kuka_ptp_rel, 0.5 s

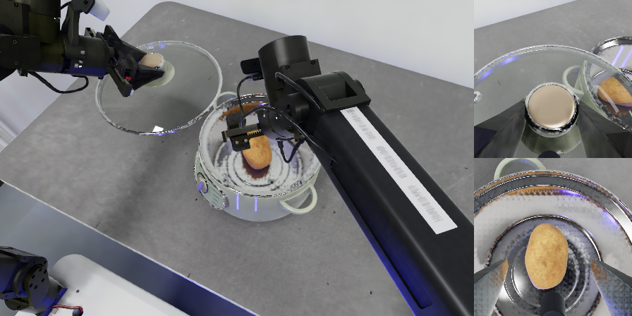R joints 43 121 115 -50 2 0, 406 55 167, 40 35 -85, 66 -75 0, 75. L joints 12 77 66 -28 33 25, 392 271 244, 71 -43 -55, -52 -86 1, 45. Camera 86 -41 606, 47 22 -85, 43 -90 0

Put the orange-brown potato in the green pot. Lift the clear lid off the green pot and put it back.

R: PTP_REL {A1 -3.06, A2 -39.22, A3 -55.79, A4 33.54, A5 -4.86, A6 23.21}
R: GRIP(39.5)
L: PTP_REL {A1 -18.13, A2 0.04, A3 -1.43, A4 5.33, A5 -14.63, A6 -11.13}
L: GRIP(0.0)
